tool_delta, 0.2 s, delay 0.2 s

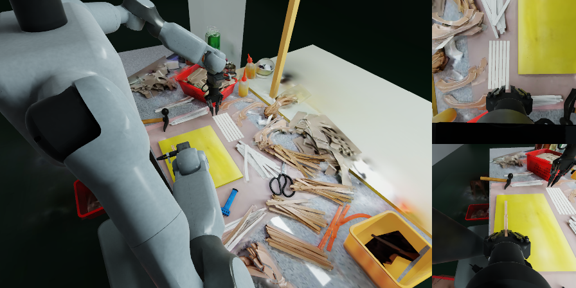R -138 752 536, -23 82 52, 91 0 41, 11. L -9 755 898, 1 100 -8, -91 -2 -41, 20. Camera 791, 0 74 67, 100 0 0

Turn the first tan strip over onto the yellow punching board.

R496497509500500500489 L499501510502493502500
